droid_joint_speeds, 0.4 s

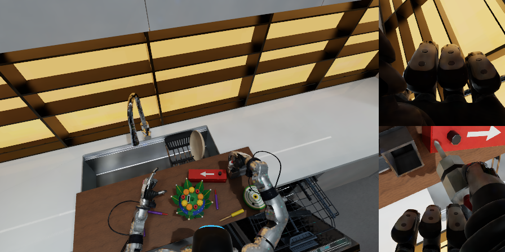R joints -74 -56 39 16 3 28 54, 399 -129 180, -13 60 -79, -99 -11 8, 24, tips 13 -88 144, 10 -122 142, 12 -90 92, 28 -90 92, 44 -95 87. L joints 3 47 2 1 -15 -28 2, 325 204 148, 45 -88 -16, 77 30 56, 91, tips -19 57 138, -21 174 125, 0 97 84, 14 99 85, 28 102 82. Camera -56 61 1038, 63 1 -78, 1 -100 -1

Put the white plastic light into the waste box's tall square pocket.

[0.00, 0.06, 0.03, 0.28, -0.08, -0.04, -0.08, 1.00, 0.000, 0.000, 0.000, 0.000, 0.000, 0.000, 0.000, 0.000, 0.000, 0.000, 0.000, 0.000, 0.000, 0.000, 0.000, 0.00, 0.00, 0.00, 0.00, 0.00, 0.00, 0.00, 0.00, 0.000, 0.000, 0.000, 0.000, 0.000, 0.000, 0.000, 0.000, 0.000, 0.000, 0.000, 0.000, 0.000, 0.000, 0.000]
